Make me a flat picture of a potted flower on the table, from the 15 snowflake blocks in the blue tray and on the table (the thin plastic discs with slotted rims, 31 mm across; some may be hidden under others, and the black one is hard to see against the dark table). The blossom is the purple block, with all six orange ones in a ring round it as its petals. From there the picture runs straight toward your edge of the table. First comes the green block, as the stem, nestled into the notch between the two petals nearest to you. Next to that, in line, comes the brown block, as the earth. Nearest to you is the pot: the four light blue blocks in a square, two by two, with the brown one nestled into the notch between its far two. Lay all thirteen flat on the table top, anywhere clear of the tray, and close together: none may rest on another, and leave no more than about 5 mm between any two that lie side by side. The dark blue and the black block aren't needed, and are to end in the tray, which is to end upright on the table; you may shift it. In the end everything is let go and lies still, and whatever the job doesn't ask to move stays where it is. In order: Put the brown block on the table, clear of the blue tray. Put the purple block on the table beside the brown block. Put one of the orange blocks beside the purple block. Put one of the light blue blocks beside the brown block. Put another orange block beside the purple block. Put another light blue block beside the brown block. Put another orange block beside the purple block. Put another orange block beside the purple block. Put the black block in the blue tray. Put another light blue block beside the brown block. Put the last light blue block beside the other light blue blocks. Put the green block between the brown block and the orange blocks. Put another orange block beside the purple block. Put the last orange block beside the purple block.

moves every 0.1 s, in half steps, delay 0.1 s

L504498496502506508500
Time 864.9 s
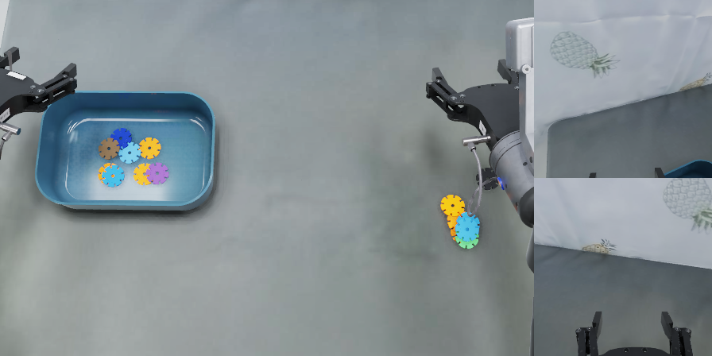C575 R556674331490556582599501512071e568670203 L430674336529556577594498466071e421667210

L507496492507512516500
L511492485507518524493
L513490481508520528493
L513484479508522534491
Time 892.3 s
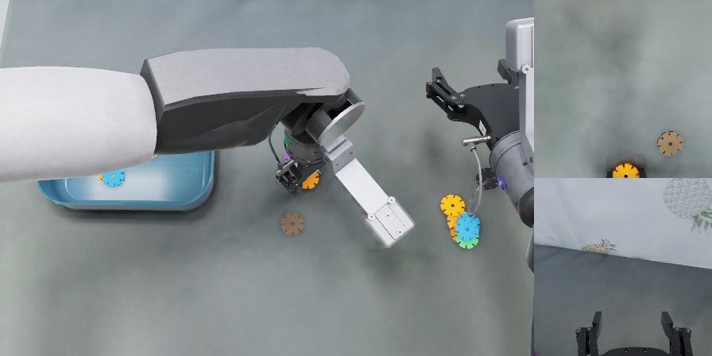C575 R556674331490556582599501512071e568670203 L509714309500600500423500436030e441608287

hold
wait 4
L500500500500500500514
hold
L500500500500500500496
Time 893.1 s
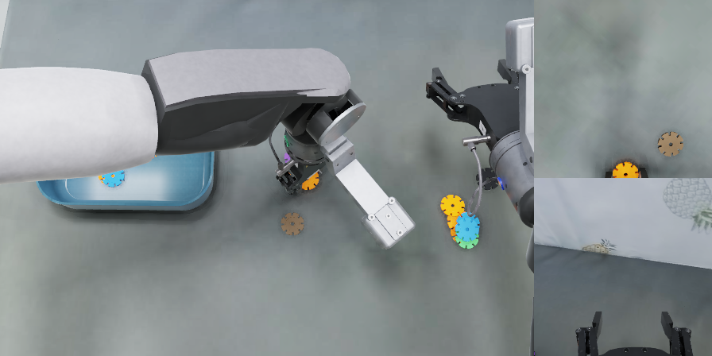C575 R556674331490556582599501512071e568670203 L509714309500600500423500436037e441608287

L500500500500500500491
L500500500500500500493
hold
hold
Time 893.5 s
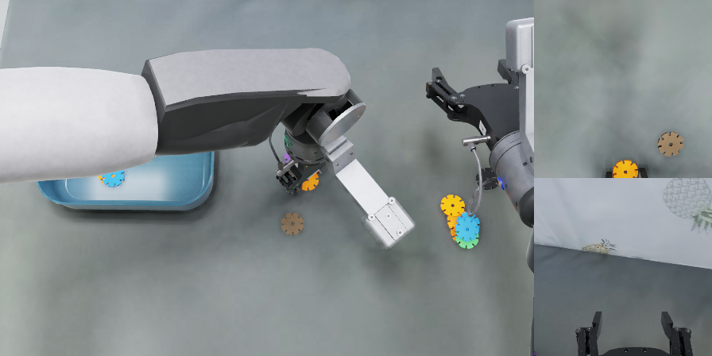C575 R556674331490556582599501512071e568670203 L509714309500600500423500436032e441607287

hold
L496472500500504500509
L492444498500508500509
L460416504500512500506
L430406506500514502500
L394428510500516502500
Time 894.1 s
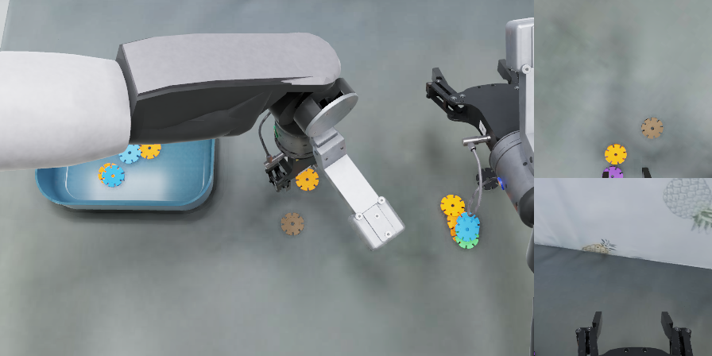C575 R556674331490556582599501512071e568670203 L504703308499600499418499442040e435601287

L378454511502520502500
L362480506500518504500
L364490504498518504500
L364496504498518502500
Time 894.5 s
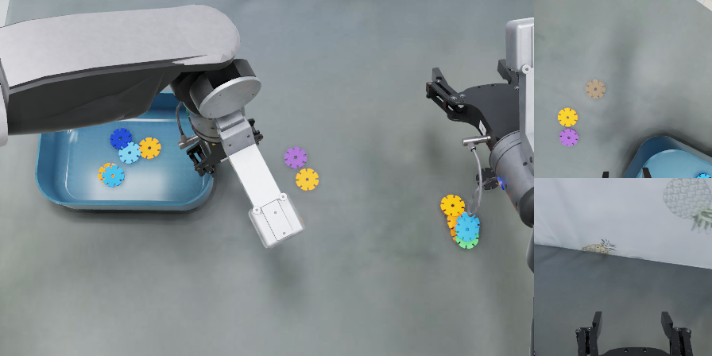C575 R556674331490556582599501512071e568670203 L480696310497600499411497455040e416592281

L366496506500518502500
L368506504498516502500e427488446
L370516502498514502500
L398542502500512502500
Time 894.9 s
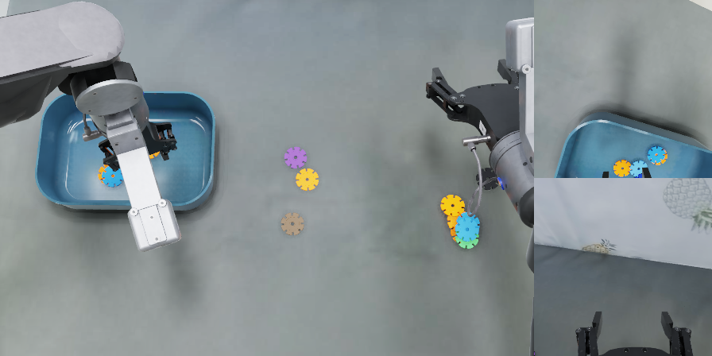C575 R556674331490556582599501512071e568670203 L454697311495600499405495469040e401590272

L428562502500508502500
L464560496e490544495
L482546495496500500500e494544496
L500524498
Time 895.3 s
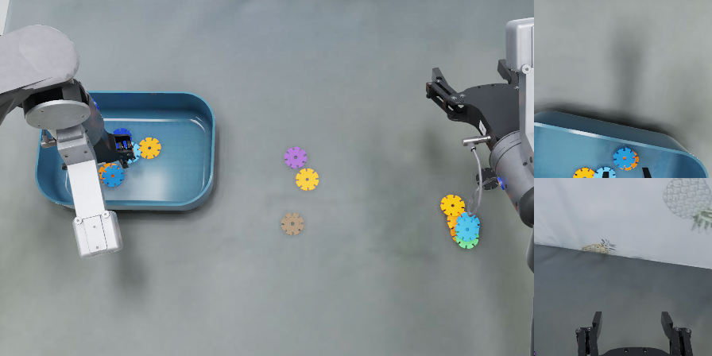C575 R556674331490556582599501512071e568670203 L441707311494600499403494475040e396594268

L500508500
hold
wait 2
L500510500502490500500
L498522500502480500500
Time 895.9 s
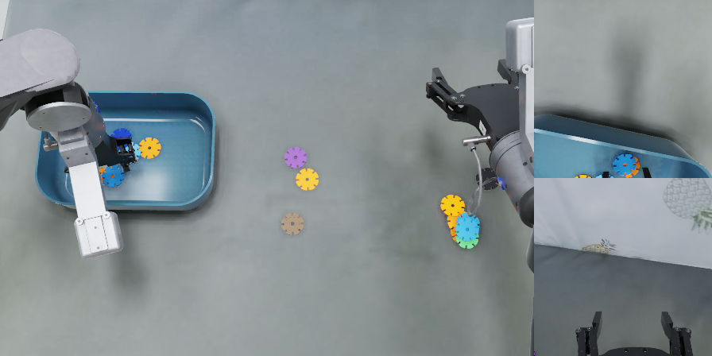C575 R556674331490556582599501512071e568670203 L441709311494600499404494473040e396597268

L500526496500486500500
L500522498
L500516500
L498512500
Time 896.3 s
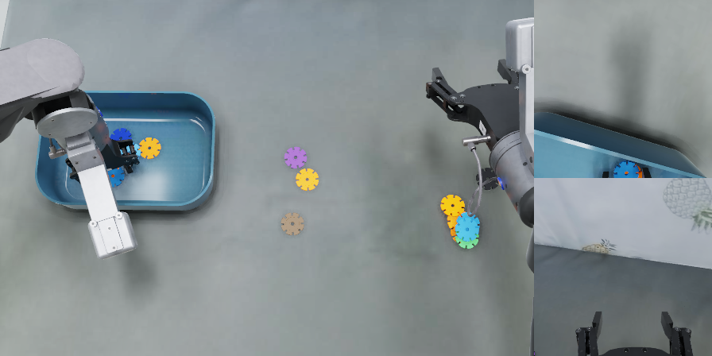C575 R556674331490556582599501512071e568670203 L441714311495600499406495466040e396599269

L498508500498500500495
L500508500498500500495
L500504500500500500486e498512498
L498504498500500502489e496510496
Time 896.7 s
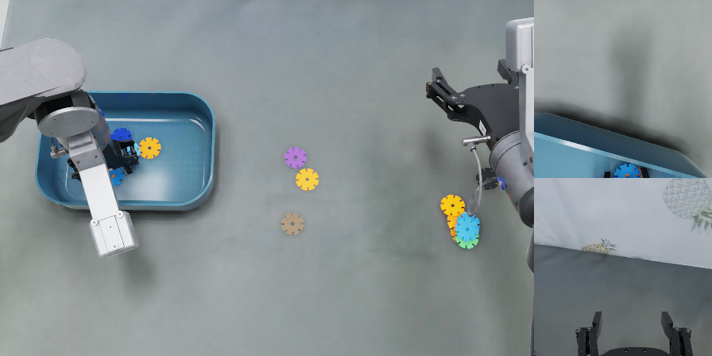C575 R556674331490556582599501512071e568670203 L441715312495600498406495467034e397600269

L498504496500500500493
L498502496500500500495
L498502496500500500495
L498502496498500500495
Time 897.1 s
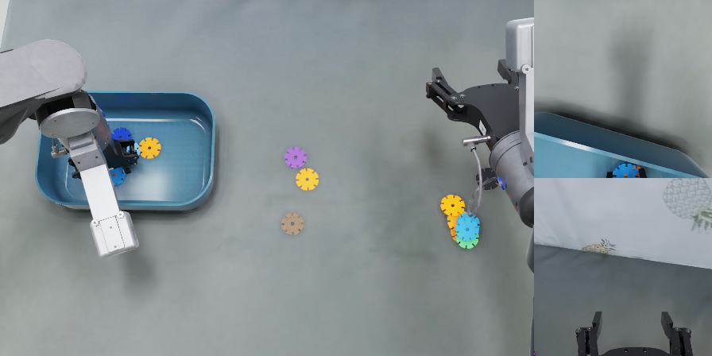C575 R556674331490556582599501512071e568670203 L441715312495600499406495467030e396601269

L498482496498500500505
L498462496
L502436504
L504422508
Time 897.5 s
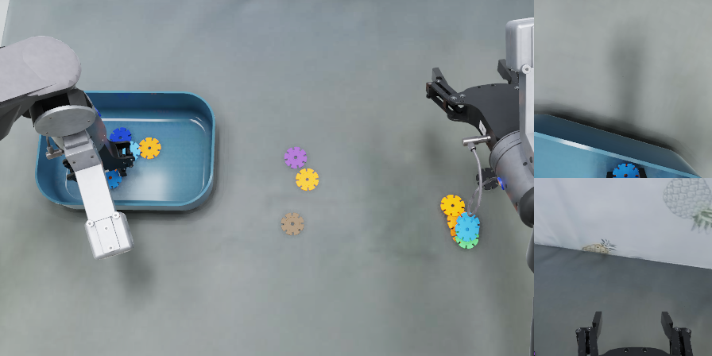C575 R556674331490556582599501512071e568670203 L440711310494600497406493467030e395599267

L505426510
L503434510
L502460508
L502482508
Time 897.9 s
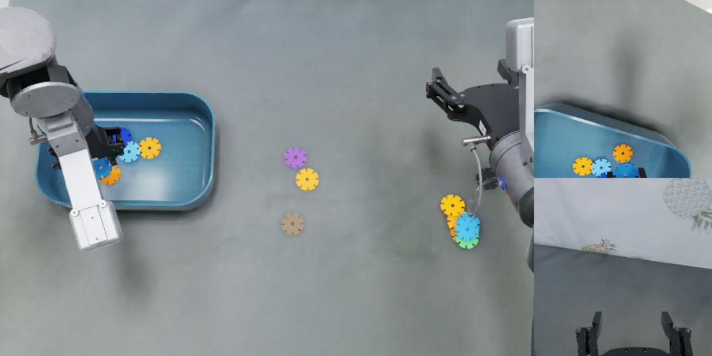C575 R556674331490556582599501512071e568670203 L441699310494600497406494467030e392594265

L502494504
L502494504
L502496502
hold
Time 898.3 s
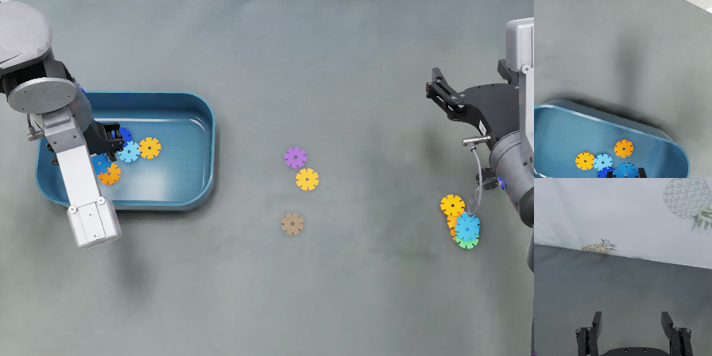C575 R556674331490556582599501512071e568670203 L441698311495600498406494467030e392593264

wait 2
L525496488502496500500
L553494475502492500500
L589490454500492498500
L611488443500490498500
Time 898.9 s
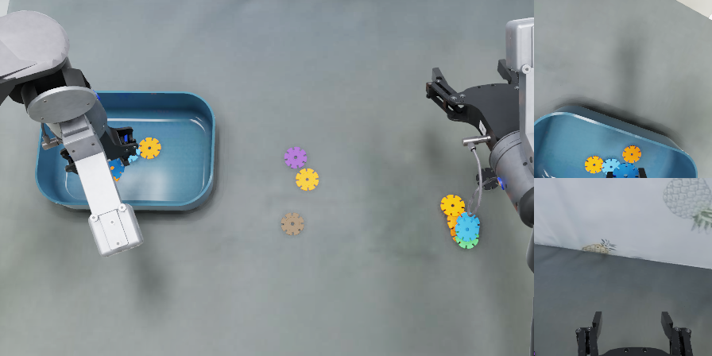C575 R556674331490556582599501512071e568670203 L448696308495600499408495462030e394593266

L622490434500490498500
L624492432502490498500e563490550
L624492432502488498500e573490554
L620490435502488498500
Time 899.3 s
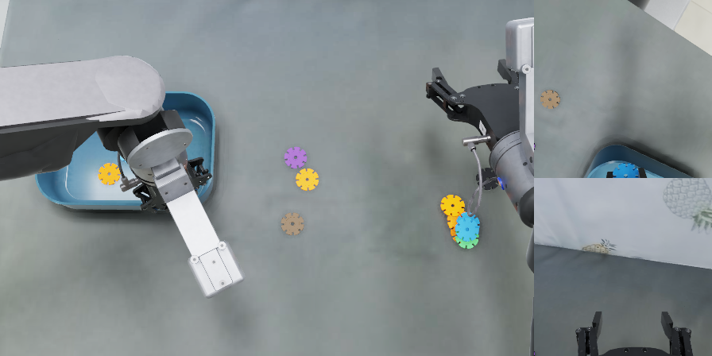C575 R556674331490556582599501512071e568670203 L471694296497600499413497452030e404593274

L622500436500488496500
L624514432500488496500
L612548437500488498500
L601574444500490498500e602568530
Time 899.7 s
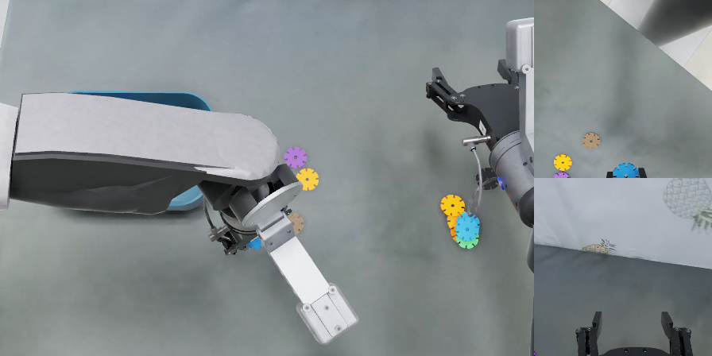C575 R556674331490556582599501512071e568670203 L495695284498600501418499442030e420597283

L564586458498490498500e571570514
L532586474498492498500
L509566487498494500500
L504546492
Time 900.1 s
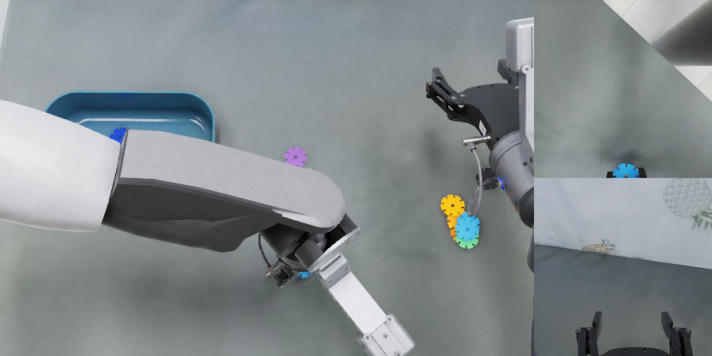C575 R556674331490556582599501512071e568670203 L507710278500600500422501437030e433608286

L502524498
L500514498
L500506498
L500506498
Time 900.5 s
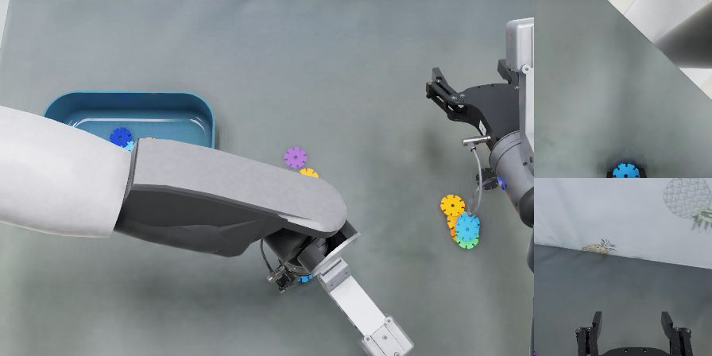C575 R556674331490556582599501512071e568670203 L507714278500600500423500436030e434612286

L502504498
L502504498
L500504498
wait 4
L500500500500500500514
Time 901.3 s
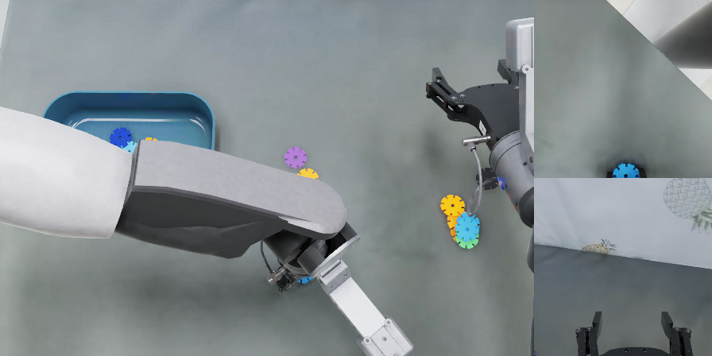C575 R556674331490556582599501512071e568670203 L507715277500600500423500436030e434612286

hold
L500500500500500500496
L500500500500500500490
L500500500500500500493
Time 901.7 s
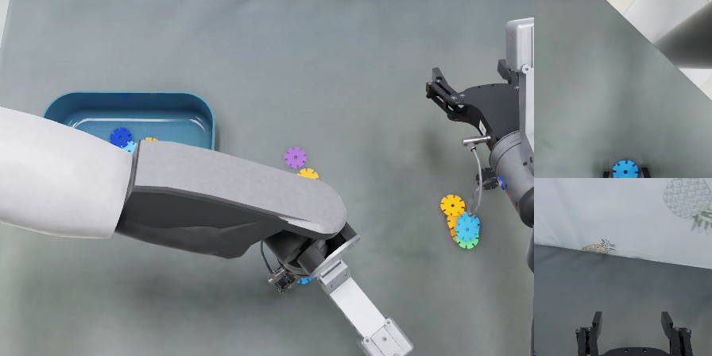C575 R556674331490556582599501512071e568670203 L507715277500600500423500436035e434612286

hold
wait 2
L496470502500504500509
L492438504500510500509
L460412527502516500506
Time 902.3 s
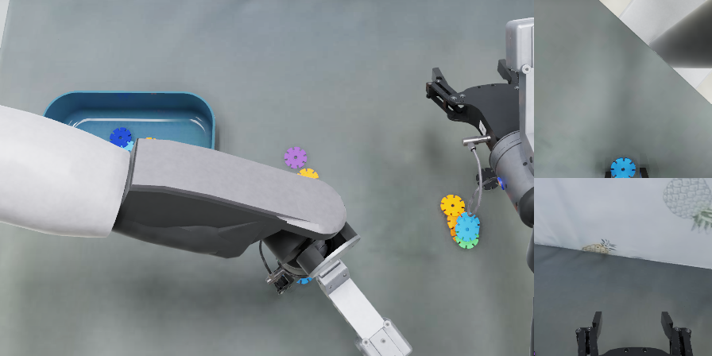C575 R556674331490556582599501512071e568670203 L506711277500600499421499438037e432609285

L429404544502518500500
L396430564504518500500
L380460569504522500500
L366484568500522502500
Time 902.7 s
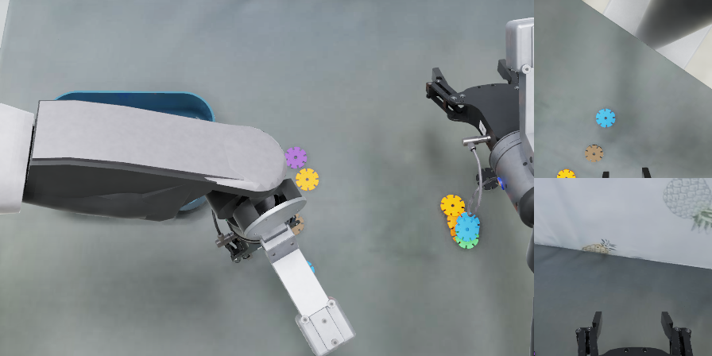C575 R556674331490556582599501512071e568670203 L491697285500600500413500451040e418596282

L368492568500522500500
L368496570502520500500
L368496570502518500500
L368502570502518500500
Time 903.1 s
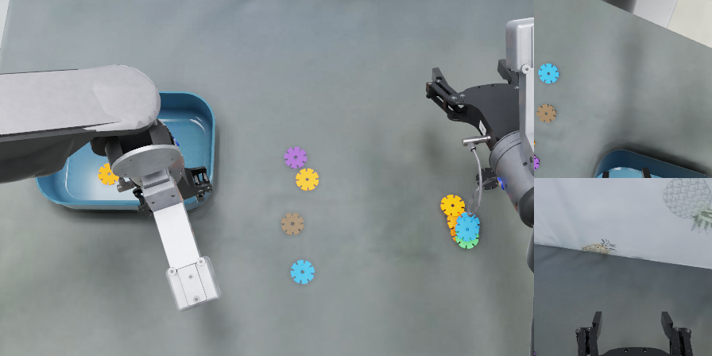C575 R556674331490556582599501512071e568670203 L466696298500600500405500469040e400590271

L370510570502516500500
L395540555500512502500
L420564543500510502500e488544493
L457564515498506500500e496548500
